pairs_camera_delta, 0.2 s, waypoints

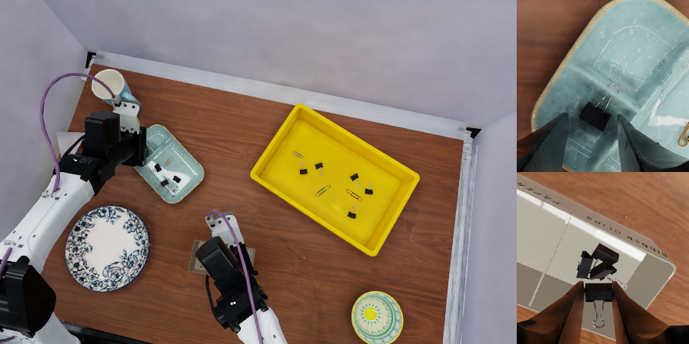R -53 220 796, -13 -17 98, 94 -32 7, 19. L -320 -60 882, 10 -37 92, 98 17 -4, 34. Camera 882, 0 -21 -98

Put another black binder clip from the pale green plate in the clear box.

R: position x=-1 y=+0 z=+13 rotation rx=-0.5 ry=+0.4 rz=-0.6 grip=-18 | L: position x=+1 y=+1 z=+4 rotation rx=-0.1 ry=+0.0 rz=+0.1 grip=+1
